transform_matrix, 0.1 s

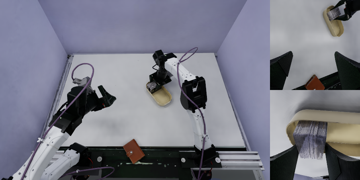R 442 -89 49, 9 7 -99, -84 -53 -11, 50. L 246 171 210, 77 -39 -50, -4 -82 57, 86. Camera -124 9 885, 53 3 -84, 1 -100 -2
right matrix: 0.536 -0.840 0.089 0.442 -0.844 -0.532 0.067 -0.089 -0.009 -0.111 -0.994 0.049; gripper: 0.050
left matrix: 0.631 -0.043 0.775 0.246 0.422 -0.819 -0.389 0.171 0.651 0.572 -0.499 0.210; gripper: 0.086

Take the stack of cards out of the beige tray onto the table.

right matrix: 0.537 -0.836 0.109 0.427 -0.843 -0.533 0.070 -0.098 0.000 -0.129 -0.992 0.091; gripper: 0.021
left matrix: 0.631 -0.043 0.775 0.246 0.422 -0.819 -0.389 0.171 0.652 0.572 -0.498 0.210
